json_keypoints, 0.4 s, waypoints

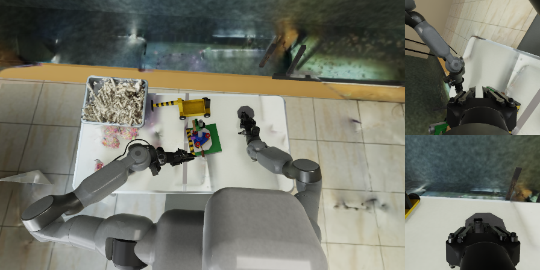R 671 -187 15, 85 16 -51, 18 -98 -1, 18. L 336 85 247, 19 -76 -62, -42 51 -75, 19. Camera 70 47 1388, 32 0 -95, 5 -100 1
{"right": {"points": [569.5, -205.8, 76.1, 667.8, -168.4, 15.4, 674.5, -205.6, 15.1]}, "left": {"points": [313.0, 176.3, 321.5, 327.6, 95.2, 232.1, 343.9, 75.2, 261.4]}}

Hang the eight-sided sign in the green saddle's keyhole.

{"right": {"points": [517.3, -205.1, 131.2, 606.5, -144.7, 77.3, 614.5, -162.7, 74.2]}, "left": {"points": [316.0, 162.7, 310.6, 330.9, 81.5, 221.6, 346.7, 62.1, 249.9]}}
